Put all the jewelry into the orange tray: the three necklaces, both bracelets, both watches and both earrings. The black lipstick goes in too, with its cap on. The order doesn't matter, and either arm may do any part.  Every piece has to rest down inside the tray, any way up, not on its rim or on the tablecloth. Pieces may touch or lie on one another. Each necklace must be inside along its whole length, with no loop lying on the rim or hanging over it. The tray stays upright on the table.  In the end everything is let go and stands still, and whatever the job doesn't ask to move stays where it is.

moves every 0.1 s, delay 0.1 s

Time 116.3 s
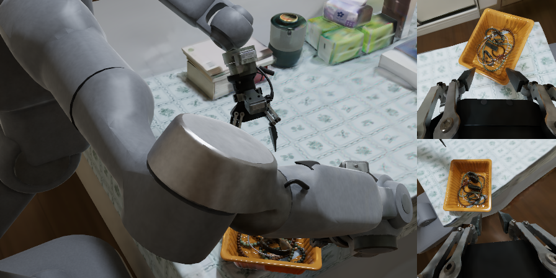C539 R562694416499587550600500502040e501577333 L536700486527583452405513470069e447601569

done
